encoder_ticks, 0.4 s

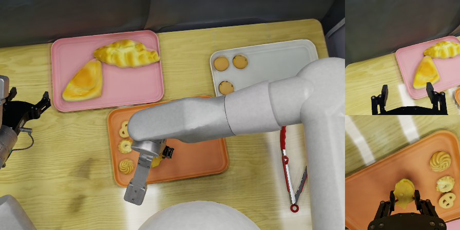R joints 82 8 -114 -92 0 21 63, 308 38 49, 1 -1 -100, 42 91 0, 36. L joints 2 9 -23 -116 22 52 -58, 461 312 183, 78 -24 -58, -28 -96 1, 71. Camera 113 25 1140, 25 -4 -97, -15 -99 0
2978,2143,750,998,2053,2291,2764,36,2076,2154,1782,727,2297,2642,1384,71

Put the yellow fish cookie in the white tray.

2998,2212,740,963,2045,2252,2756,18,2076,2154,1782,727,2297,2642,1384,71
